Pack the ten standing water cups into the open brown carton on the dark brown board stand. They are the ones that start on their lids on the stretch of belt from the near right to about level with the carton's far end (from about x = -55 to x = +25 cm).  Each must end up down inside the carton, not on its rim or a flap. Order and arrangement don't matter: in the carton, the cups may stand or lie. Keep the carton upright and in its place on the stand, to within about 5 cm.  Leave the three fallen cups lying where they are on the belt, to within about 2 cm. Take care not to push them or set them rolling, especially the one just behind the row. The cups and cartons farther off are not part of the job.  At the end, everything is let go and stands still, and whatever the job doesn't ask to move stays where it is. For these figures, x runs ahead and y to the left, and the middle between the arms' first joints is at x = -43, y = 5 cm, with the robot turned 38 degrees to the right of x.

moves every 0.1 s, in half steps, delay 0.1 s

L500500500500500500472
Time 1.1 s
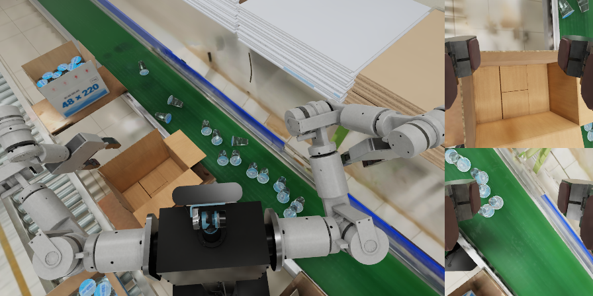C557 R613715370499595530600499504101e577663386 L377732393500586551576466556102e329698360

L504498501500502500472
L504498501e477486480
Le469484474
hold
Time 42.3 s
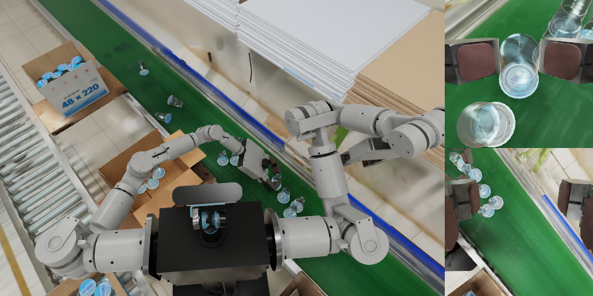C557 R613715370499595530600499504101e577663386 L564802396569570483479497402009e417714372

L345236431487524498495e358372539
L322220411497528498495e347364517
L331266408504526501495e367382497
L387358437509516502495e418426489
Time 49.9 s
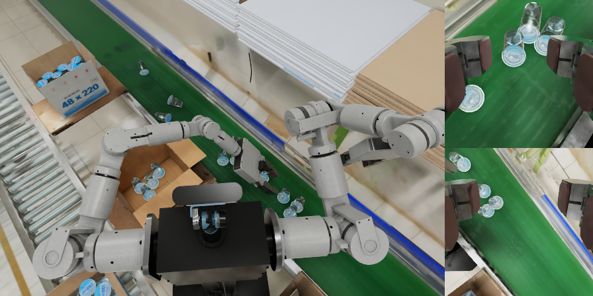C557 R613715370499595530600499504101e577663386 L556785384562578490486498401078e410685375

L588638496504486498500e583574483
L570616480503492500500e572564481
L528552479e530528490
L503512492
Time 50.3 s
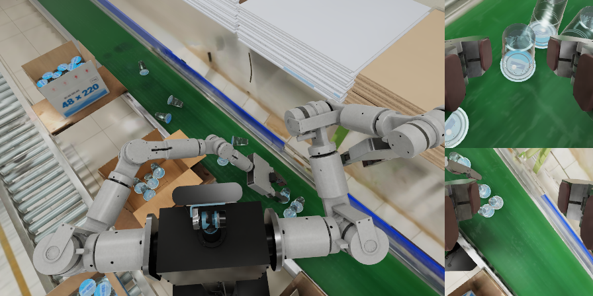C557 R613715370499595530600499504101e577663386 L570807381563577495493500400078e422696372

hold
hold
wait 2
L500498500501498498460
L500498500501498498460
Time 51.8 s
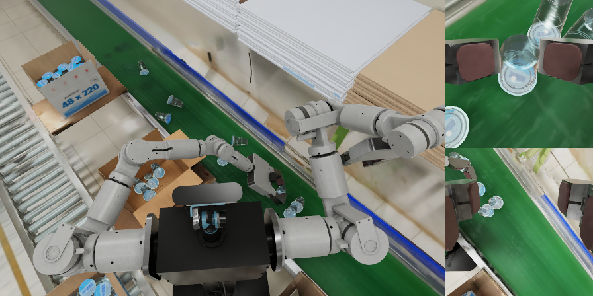C557 R613715370499595530600499504101e577663386 L570807383564577497494500400009e422695372

L423474532510516513495e472450507
L390456543516524519495e459426504
L364434548518528523495e451404498
L344410545518532523495e440386490
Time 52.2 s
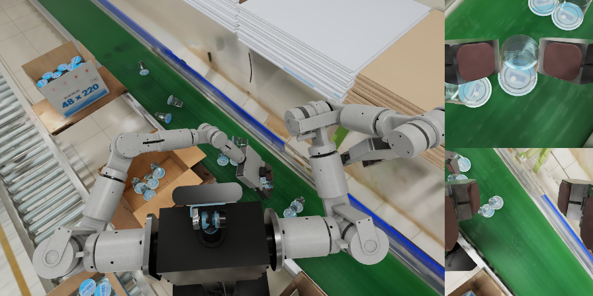C557 R613715370499595530600499504101e577663386 L547799390551586494476508403009e414680372

L328382536518536523495e432374477
L325362513516540522495e429372461
L325346493514542521495e427372447
L330338472511540518495e429376434
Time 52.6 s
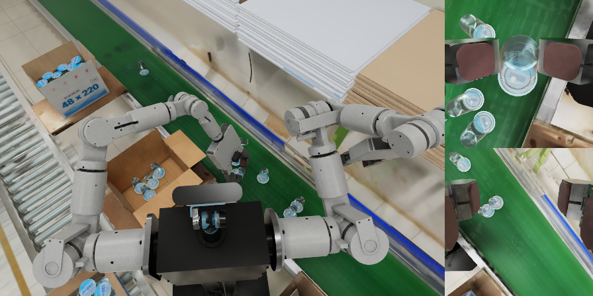C557 R613715370499595530600499504101e577663386 L508771391533594491445511417009e400655365

L344338451508540516495e432388424
L364348438507538510495e439402419
L379366429504534508495e442418421
L401390433502528507495e455438431
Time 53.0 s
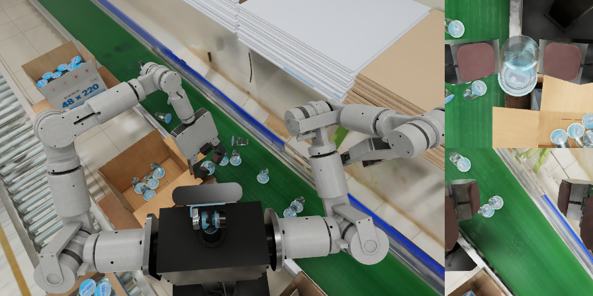C557 R613715370499595530600499504101e577663386 L481743379522597486424508435009e388636352

L431420445502520504495e468458449
L461454468500512503495e481476468
L486482489e496492489
L497498498
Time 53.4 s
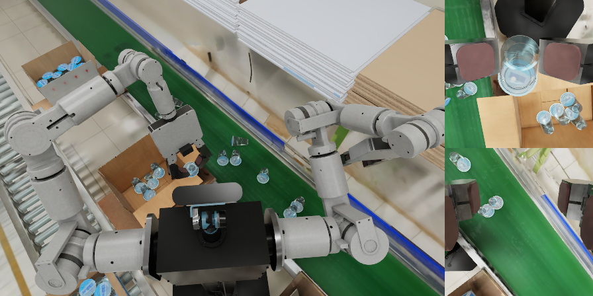C557 R613715370499595530600499504101e577663386 L468728369517597484416506446009e382628342

hold
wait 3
L489508504500502503495e500502503
L458532516498510509495e504512518
L418560526494518518495e507528538
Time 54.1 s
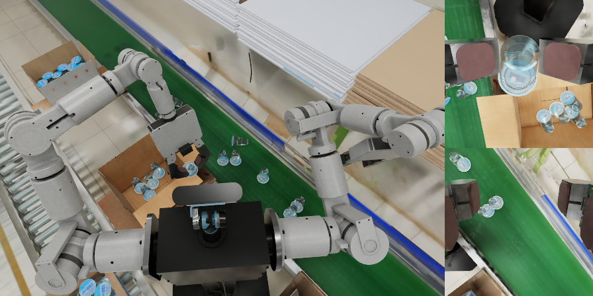C557 R613715370499595530600499504101e577663386 L466729370515597483415504448009e382629343

L383582529489526524495e512544554
L358594526483532530495e513556562
L340596517476534532495e518566566
L335588506472534531495e516572565
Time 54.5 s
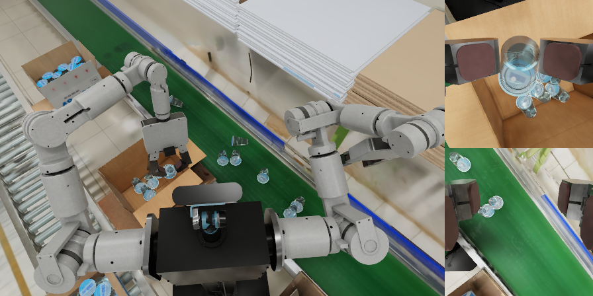C557 R613715370499595530600499504101e577663386 L433749376488595471406479472009e385640356

L336572495467532530495e517574560
L354556488467530528495e516574552
L380538483469524522495e514564541
L412526484475518516495e510550530
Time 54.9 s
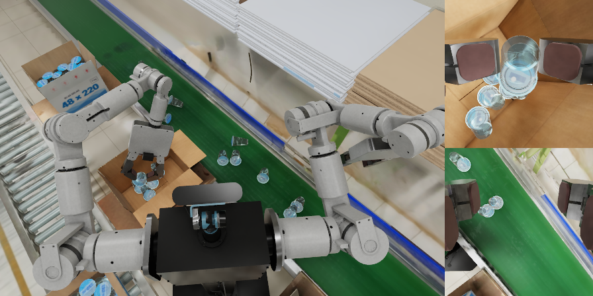C557 R613715370499595530600499504101e577663386 L404760374464583457409459498009e388653366

L450514490486510509495e507532518
L484506495493502502495e502512507
hold
hold
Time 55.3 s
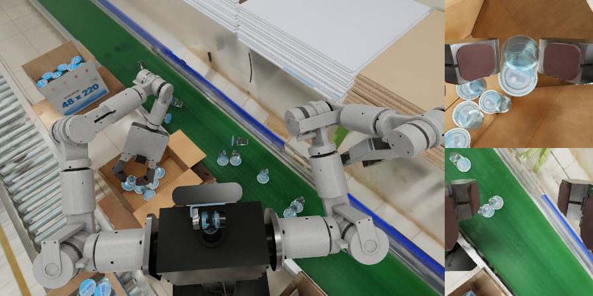C557 R613715370499595530600499504101e577663386 L395763373456576452412454508009e389659369

hold
hold
L496508499497506498495e495506504
L486534495489522492495e480528513
L477568490479540482495e461558526
